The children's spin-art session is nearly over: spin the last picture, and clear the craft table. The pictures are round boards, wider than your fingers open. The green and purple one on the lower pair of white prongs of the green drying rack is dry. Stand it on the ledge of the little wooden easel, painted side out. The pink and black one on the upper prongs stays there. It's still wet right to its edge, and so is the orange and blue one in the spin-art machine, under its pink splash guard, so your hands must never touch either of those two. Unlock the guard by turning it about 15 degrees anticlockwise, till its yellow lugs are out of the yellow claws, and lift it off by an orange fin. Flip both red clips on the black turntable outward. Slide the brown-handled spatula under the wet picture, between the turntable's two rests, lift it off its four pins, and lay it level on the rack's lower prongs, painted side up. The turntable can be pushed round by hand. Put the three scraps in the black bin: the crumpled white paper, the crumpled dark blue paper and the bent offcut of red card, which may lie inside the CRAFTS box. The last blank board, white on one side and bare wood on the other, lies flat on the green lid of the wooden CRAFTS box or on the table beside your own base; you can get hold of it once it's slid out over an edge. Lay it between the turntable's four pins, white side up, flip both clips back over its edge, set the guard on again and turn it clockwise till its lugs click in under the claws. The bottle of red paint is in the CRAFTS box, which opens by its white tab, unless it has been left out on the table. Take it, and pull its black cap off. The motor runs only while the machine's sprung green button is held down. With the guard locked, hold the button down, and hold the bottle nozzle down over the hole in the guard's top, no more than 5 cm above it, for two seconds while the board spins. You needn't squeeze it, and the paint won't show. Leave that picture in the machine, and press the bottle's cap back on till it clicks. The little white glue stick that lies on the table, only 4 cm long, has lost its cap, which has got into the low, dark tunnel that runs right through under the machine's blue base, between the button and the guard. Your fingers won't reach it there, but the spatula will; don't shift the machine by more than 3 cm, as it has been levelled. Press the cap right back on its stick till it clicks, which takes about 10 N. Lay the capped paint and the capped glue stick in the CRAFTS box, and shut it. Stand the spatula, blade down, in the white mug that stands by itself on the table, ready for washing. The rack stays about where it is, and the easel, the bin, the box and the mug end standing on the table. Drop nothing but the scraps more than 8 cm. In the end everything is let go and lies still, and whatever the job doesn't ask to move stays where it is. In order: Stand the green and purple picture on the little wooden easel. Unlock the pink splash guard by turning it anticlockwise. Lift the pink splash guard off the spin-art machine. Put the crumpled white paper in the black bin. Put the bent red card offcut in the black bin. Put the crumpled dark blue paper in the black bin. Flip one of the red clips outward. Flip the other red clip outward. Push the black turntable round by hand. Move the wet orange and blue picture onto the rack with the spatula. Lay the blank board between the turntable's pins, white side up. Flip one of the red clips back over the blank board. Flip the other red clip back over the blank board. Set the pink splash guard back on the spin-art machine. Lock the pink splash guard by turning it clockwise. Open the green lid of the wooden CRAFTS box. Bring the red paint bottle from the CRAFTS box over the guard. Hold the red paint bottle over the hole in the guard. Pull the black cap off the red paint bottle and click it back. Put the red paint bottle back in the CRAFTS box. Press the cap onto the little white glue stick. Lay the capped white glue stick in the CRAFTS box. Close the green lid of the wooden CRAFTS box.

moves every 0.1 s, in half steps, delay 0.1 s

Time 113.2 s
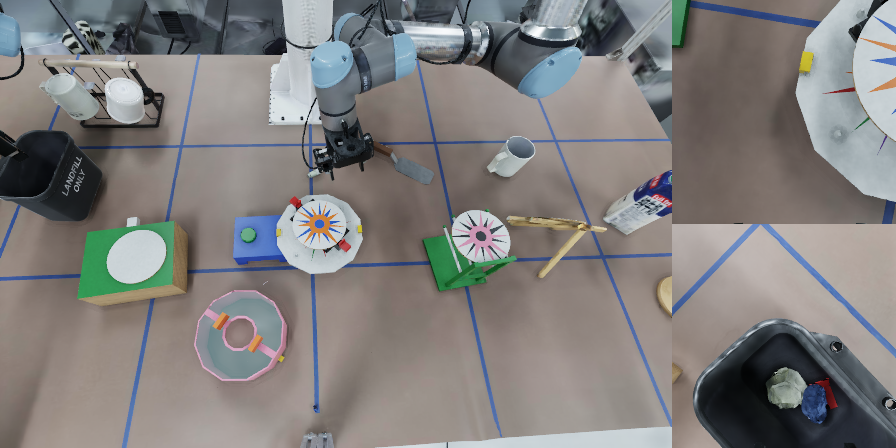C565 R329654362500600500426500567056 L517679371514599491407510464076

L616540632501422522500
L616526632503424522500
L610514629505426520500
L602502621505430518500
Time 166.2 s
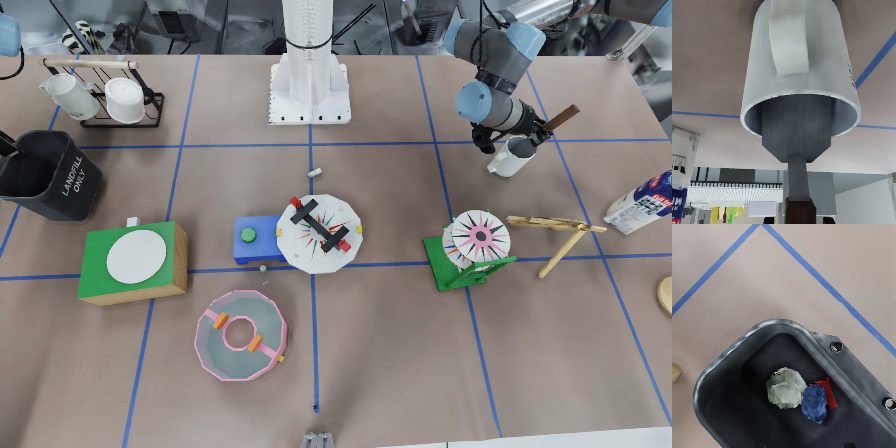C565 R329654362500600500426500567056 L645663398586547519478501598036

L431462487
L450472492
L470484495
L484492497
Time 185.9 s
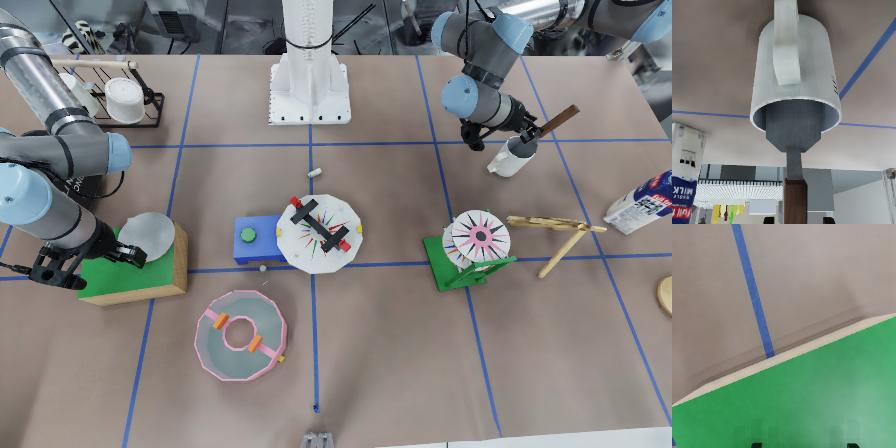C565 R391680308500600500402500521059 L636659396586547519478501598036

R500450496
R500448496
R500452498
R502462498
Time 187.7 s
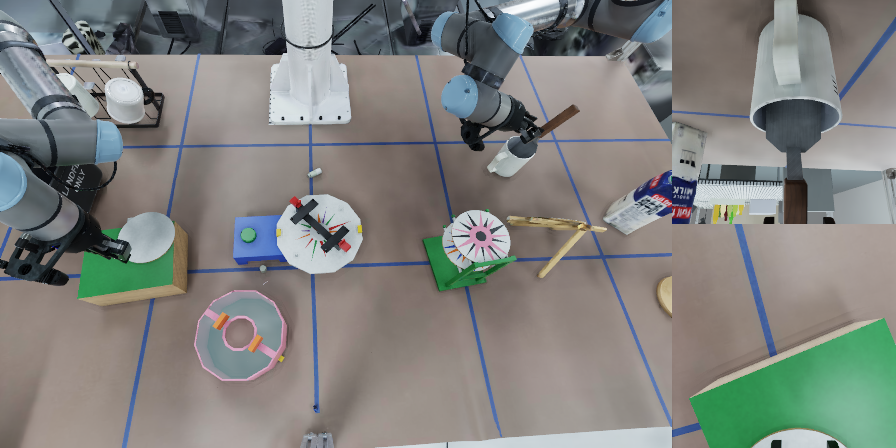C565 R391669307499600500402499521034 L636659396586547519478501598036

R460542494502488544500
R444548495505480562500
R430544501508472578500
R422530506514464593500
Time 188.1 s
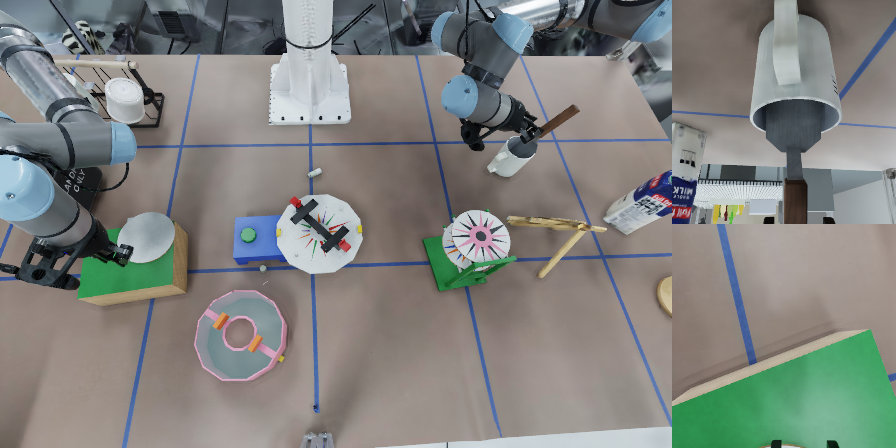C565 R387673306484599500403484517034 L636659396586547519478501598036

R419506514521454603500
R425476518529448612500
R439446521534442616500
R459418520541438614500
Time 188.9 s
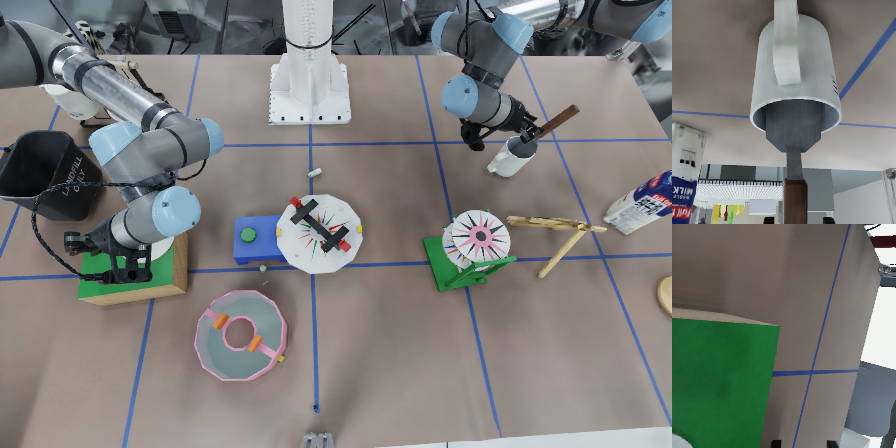C565 R373665309414551495453417470034 L636659396586547519478501598036

R530424497531468558500
R524452499520478537500
R516472499511488521500
R510488500506494510500
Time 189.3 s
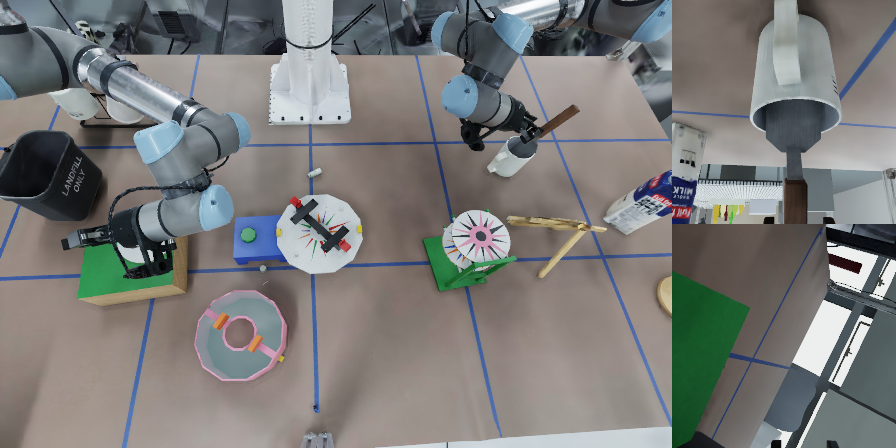C565 R376654309405529487481414453034 L636659396586547519478501598036

R504496500504496506500
hold
hold
hold
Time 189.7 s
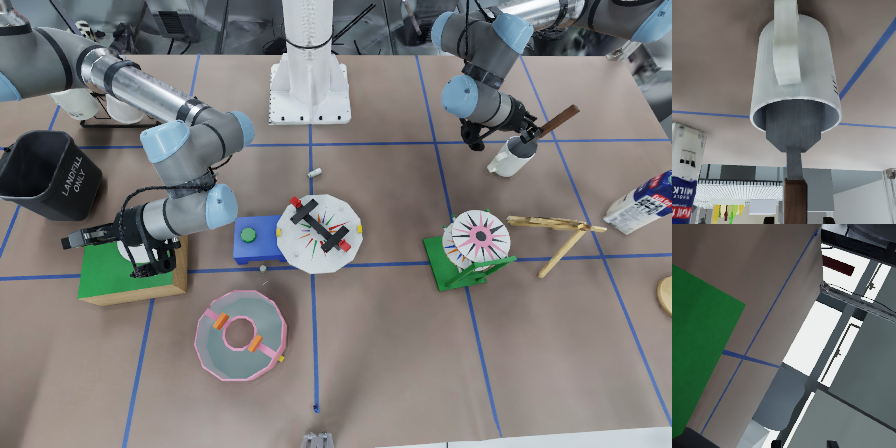C565 R377653309405526485484414451034 L636659396586547519478501598036

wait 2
R498498502
R490490504504498508500
R480478509509492518500
R469464513515486531500
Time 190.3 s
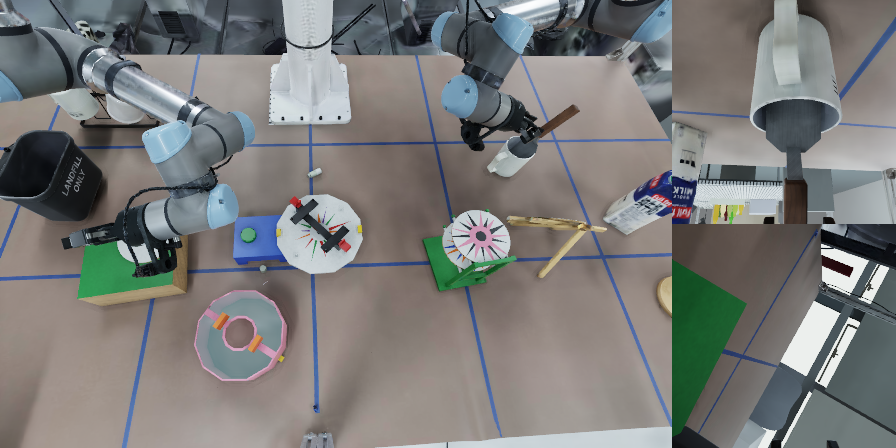C565 R377653309404524485486414450034 L636659396586547519478501598036

R459448516524478545500
R455434518531472558500
R455420518541466570500
R463408514548460582500
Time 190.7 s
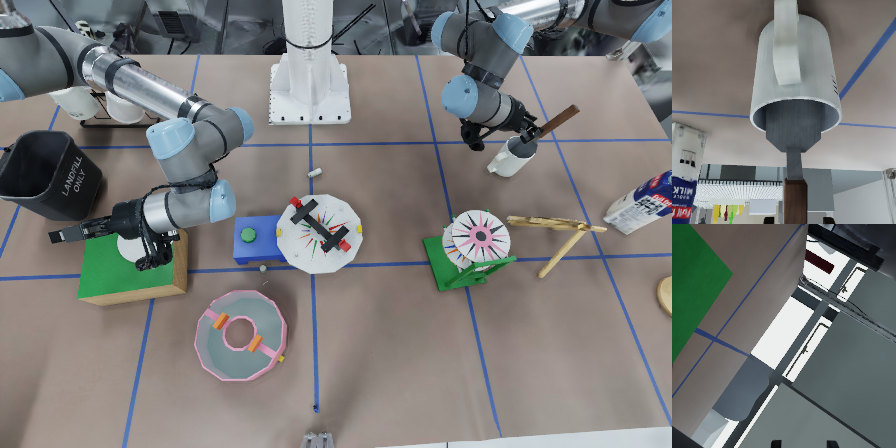C565 R372648311403509478505419442034 L636659396586547519478501598036

R478402509556456593500
R498404502563450601500
R522412497571448610500
R546428492578444616500
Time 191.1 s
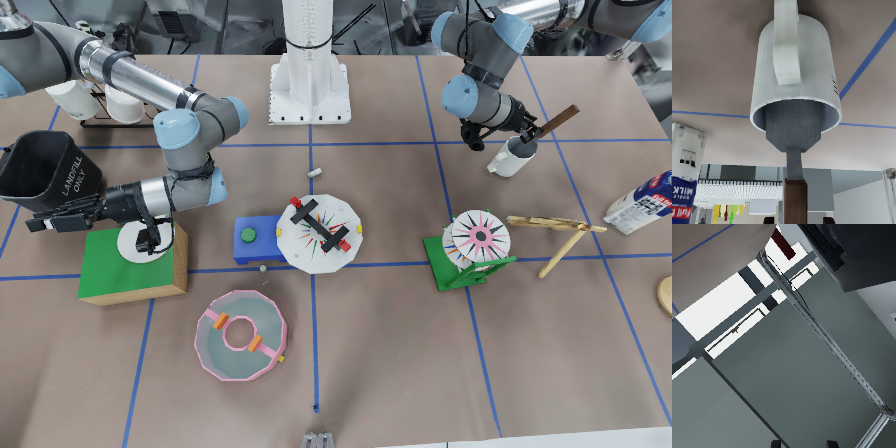C565 R369635312413477457548447430034 L636659396586547519478501598036

R569452489584442620500
R588482492590440624500
R602516499594440627500
R610552511596440629500
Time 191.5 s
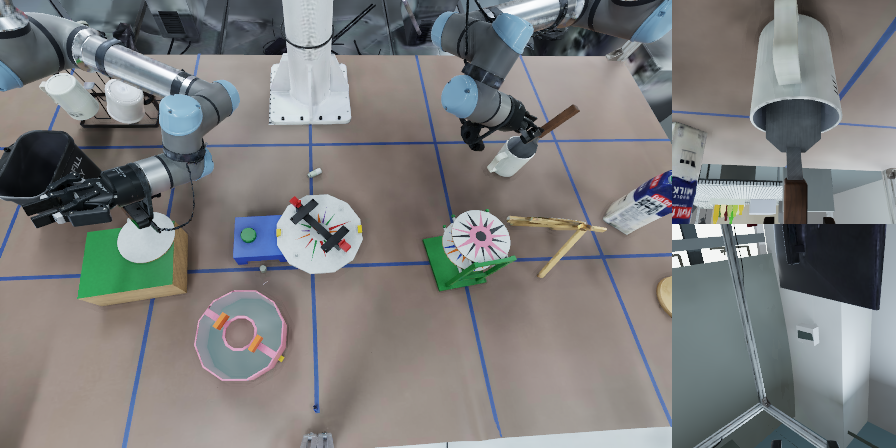C565 R378629311444461427578505438034 L636659396586547519478501598036

R609586527596440627500
R600616547596440625500
R585640568594442621500
R564656587592444617500
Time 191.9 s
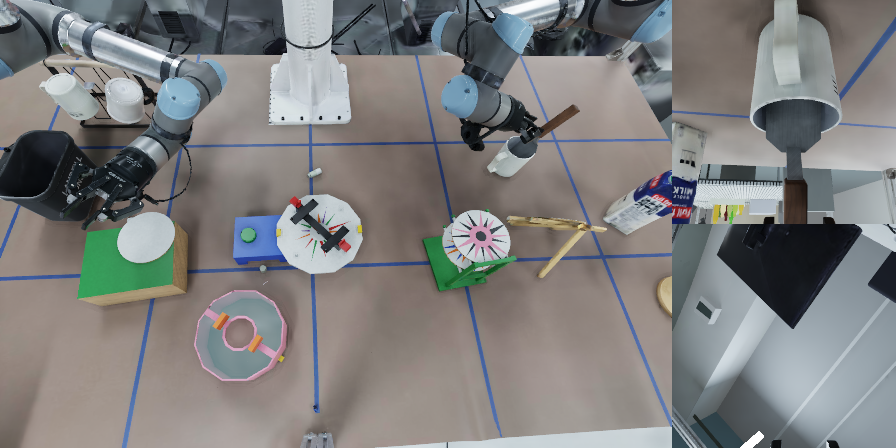C565 R389637313479473406573560467034 L636659396586547519478501598036

R541662606589446610500
R518660619585450602500
R498650628580454594500
R482636629572458584500
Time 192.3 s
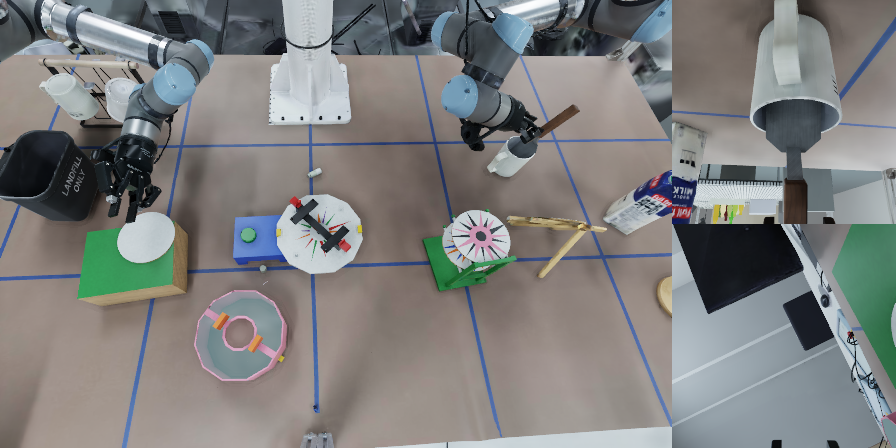C565 R396656324507508401539592510034 L636659396586547519478501598036

R470616625565464573500
R465596612555470561500
R465572594544476548500
R471550569530484534500
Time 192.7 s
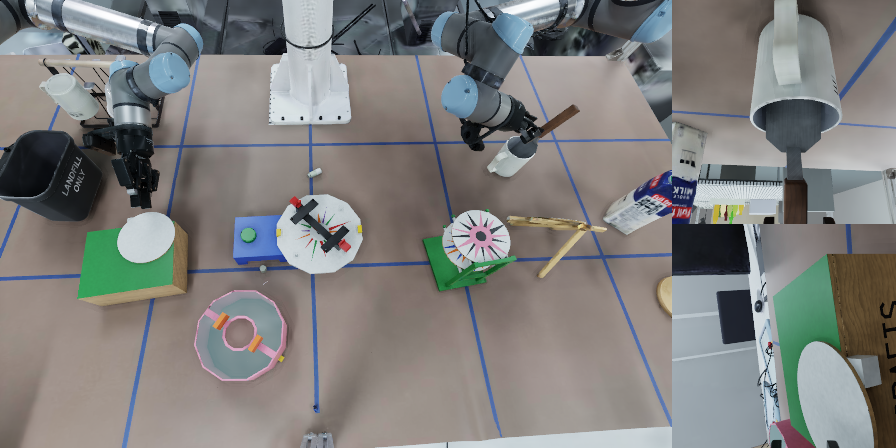C565 R394671339515538409505592539034 L636659396586547519478501598036

R480530545519490521500
R487514525511494513500
R493506512506498506500
R496500506
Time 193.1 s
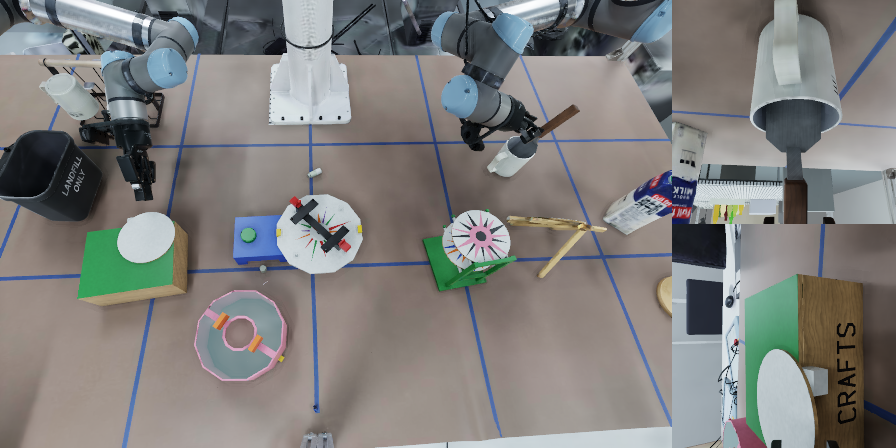C565 R391676346515549414492587549034 L636659396586547519478501598036

hold
hold
hold
hold
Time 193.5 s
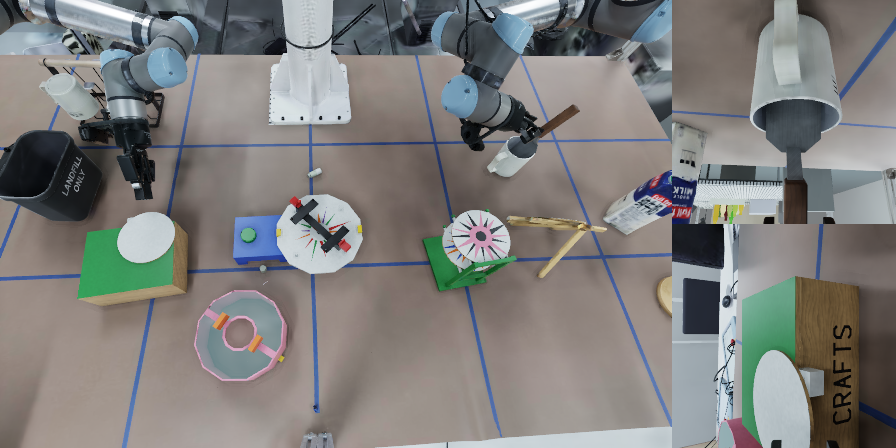C565 R391677346514550415491586550034 L636659396586547519478501598036

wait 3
R501508488
R501514478
R501522470
R503522470
R506524468
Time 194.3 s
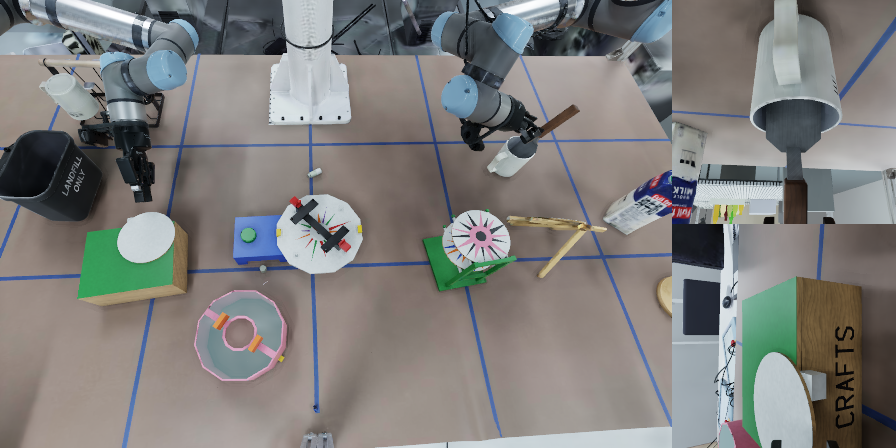C565 R391678344514550415492587549034 L636659396586547519478501598036

R506522466
R508524464
R508524462
R507518470
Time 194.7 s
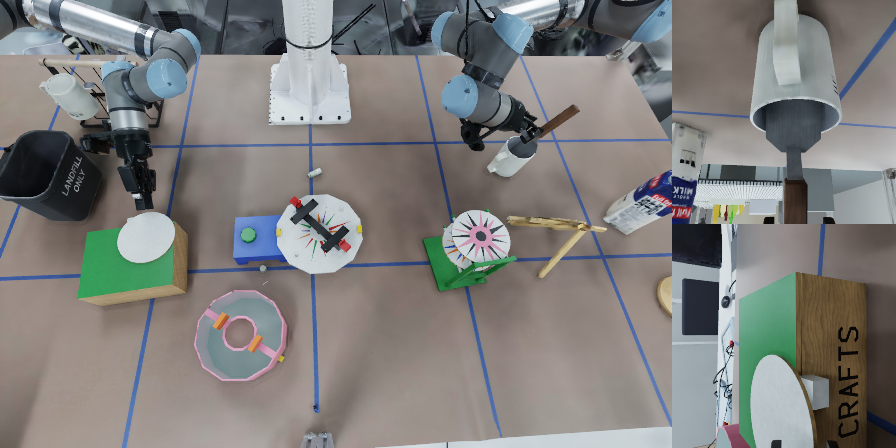C565 R391680341514550415492587549034 L636659396586547519478501598036

R505514478
R505508488500500500466
R502506494500500500466
R502504496500500500466
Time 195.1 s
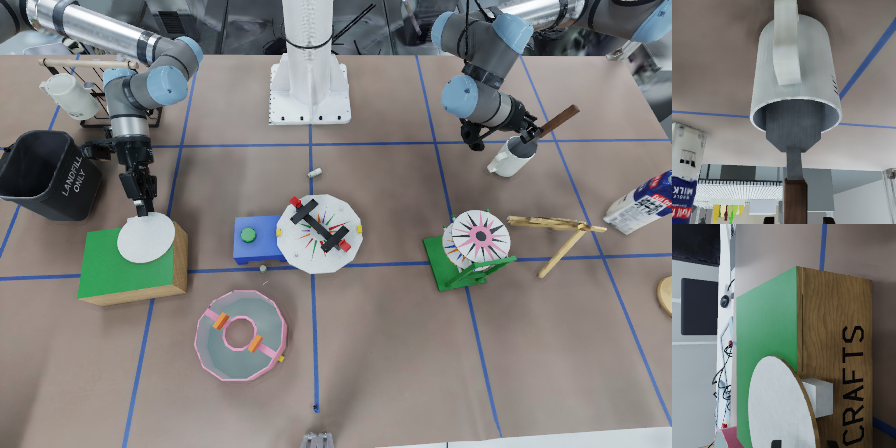C565 R392682338514550415492587549034 L636659396586547519478501598036

hold
R502502498500500500473
R502500500500498500489
R500500500500498500491
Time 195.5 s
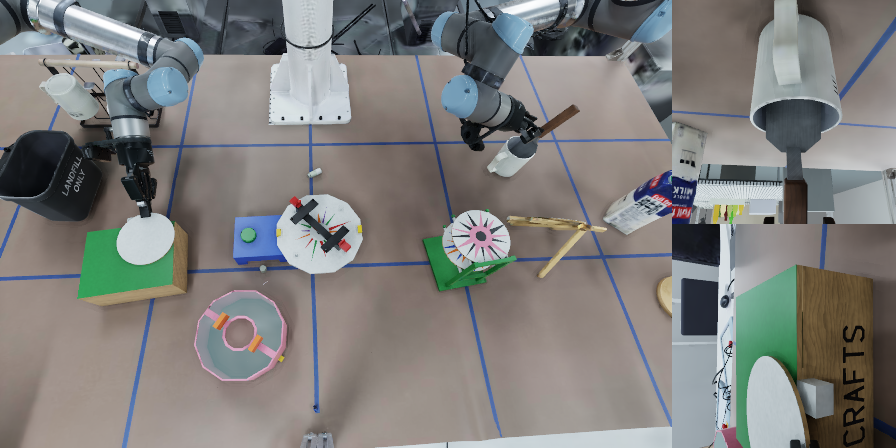C565 R392682337514550415492587549008 L636659396586547519478501598036

R500500502500500500491
R500500502500500500491
hold
hold
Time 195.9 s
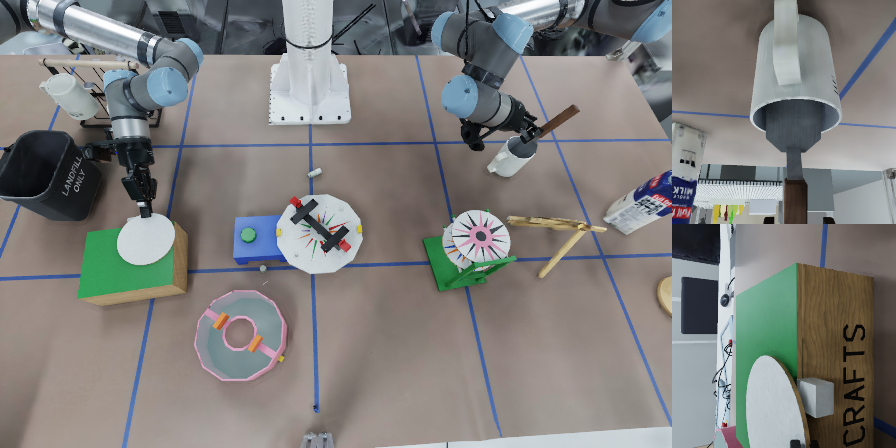C565 R392682337515550415491587549008 L636659396586547519478501598036

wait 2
R498488500
R498476500
R498470500
R500462498
R500458498
R500458498
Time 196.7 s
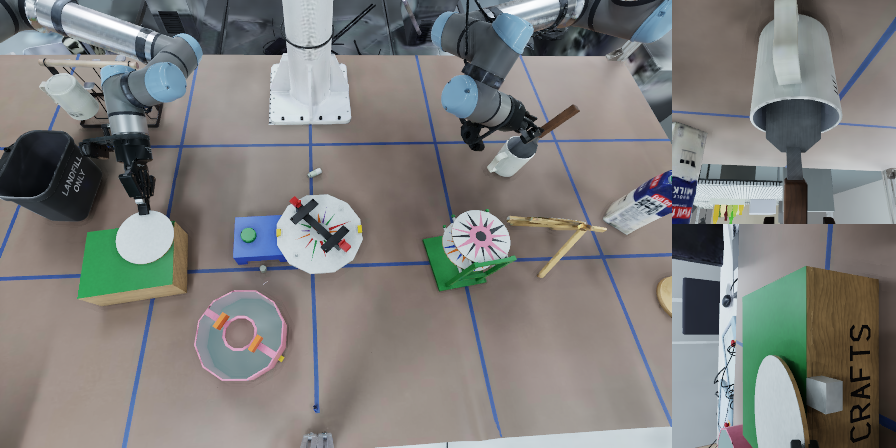C565 R392678338514550415492587549007 L636659396586547519478501598036

R500456498
R498454498
R498458498
R498456498
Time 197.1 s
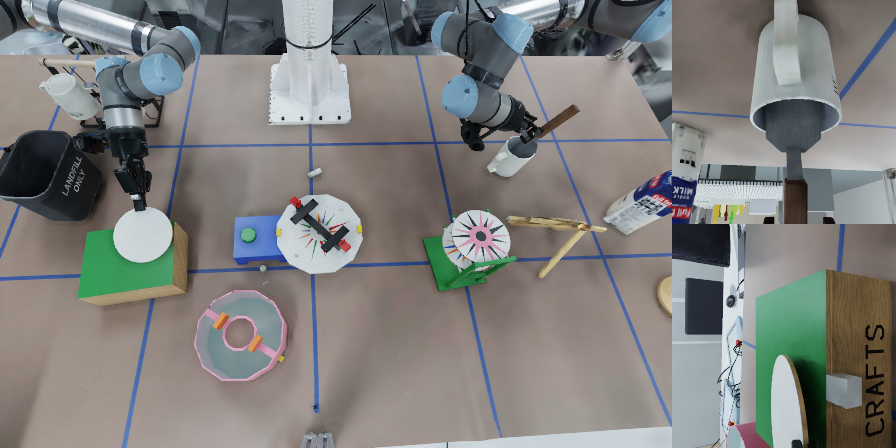C565 R392674338514550415492587549006 L636659396586547519478501598036

R500456498
R500458498
R500456498
R500454498
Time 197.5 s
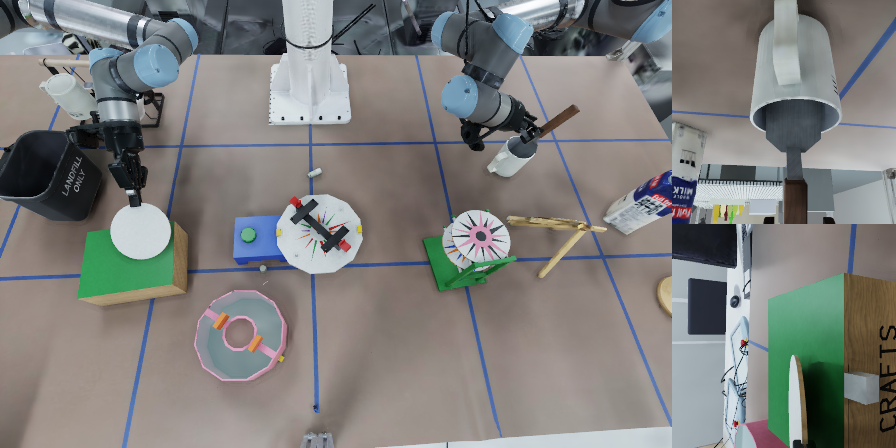C565 R392669338514550415492587549004 L636659396586547519478501598036

R498458498
R498456498
R498454498
R500458498
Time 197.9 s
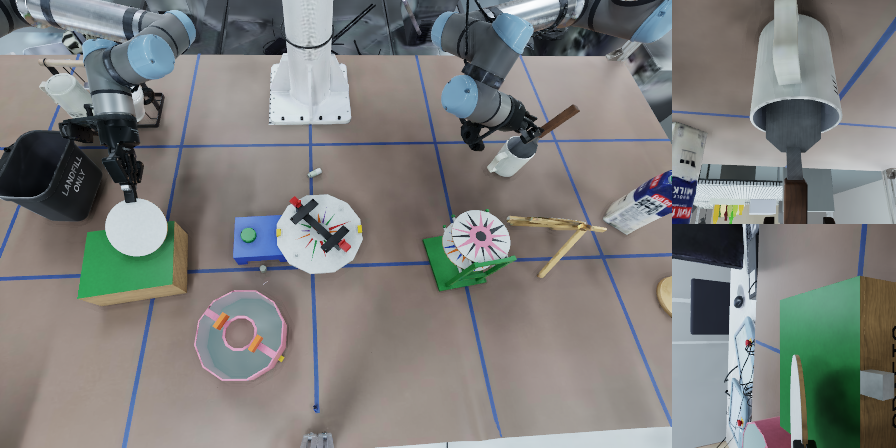C565 R392663338514550415492587549004 L636659396586547519478501598036

R500468498
R500478498
R500488498
R502492496
